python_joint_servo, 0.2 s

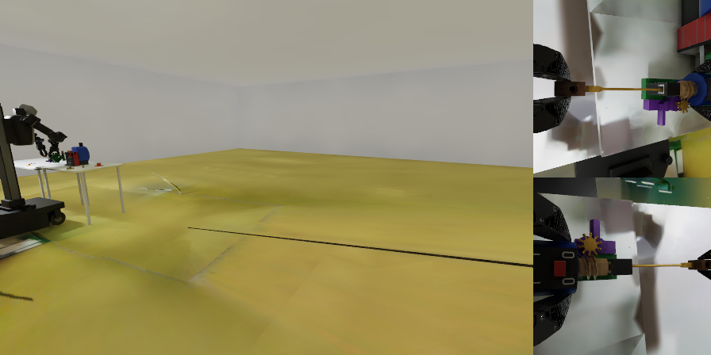R joints -49 -26 74 -116 -36 69 15, 325 82 114, 7 49 -87, 99 -10 2, 62. L joints -34 80 -61 -98 17 -2 -57, 347 323 122, -4 -50 -87, -100 9 -1, 18. Camera -1644 -3842 562, 90 38 -21, 39 -92 0
right.servo_j([-0.848, -0.455, 1.283, -2.022, -0.637, 1.211, 0.261])
right.gripper.move(0.062)
left.servo_j([-0.601, 1.388, -1.069, -1.706, 0.302, -0.028, -0.998])
left.gripper.move(0.018)

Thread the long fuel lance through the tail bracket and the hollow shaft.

right.gripper.move(0.021)
left.servo_j([-0.603, 1.378, -1.071, -1.769, 0.296, 0.034, -0.978])
left.gripper.move(0.015)
